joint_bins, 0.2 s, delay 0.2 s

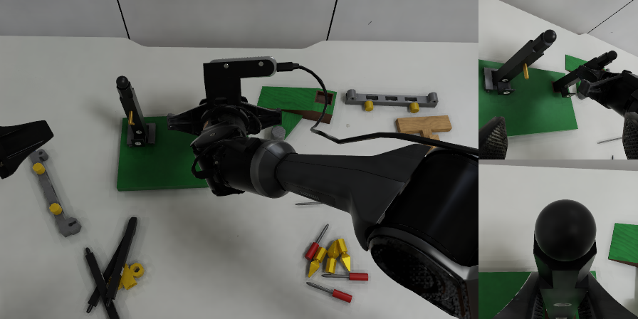R joints 51 124 -78 -78 38 107, 420 12 109, 77 3 -64, 5 -100 1, 20. L joints 29 63 -25 -80 58 66, 274 239 247, 71 -55 -44, -15 -73 67, 68. Camera 11 -14 700, 47 0 -89, 1 -100 0

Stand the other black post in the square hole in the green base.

128 129 127 126 128 130 85 128 128 128 128 128 128 175
